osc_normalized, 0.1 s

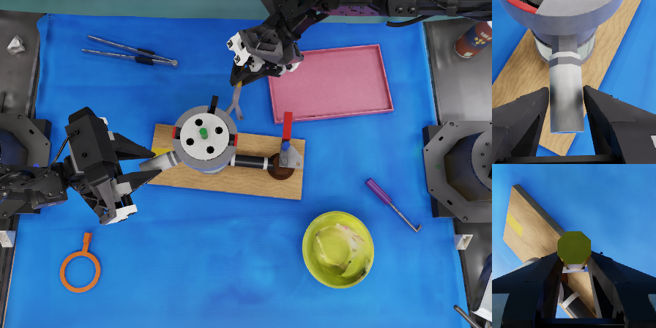R 159 2 89, -26 60 -76, 28 -71 -65, 16. L -19 144 139, 28 -68 -68, -92 -38 0, 24. Camera -129 7 668, 21 -3 -98, 1 -100 3

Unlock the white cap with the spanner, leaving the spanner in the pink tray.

[-0.005, 0.010, 0.015, 0.035, -0.069, 0.088, 1.00, 0.000, 0.000, 0.000, 0.000, 0.000, 0.000, 1.00]
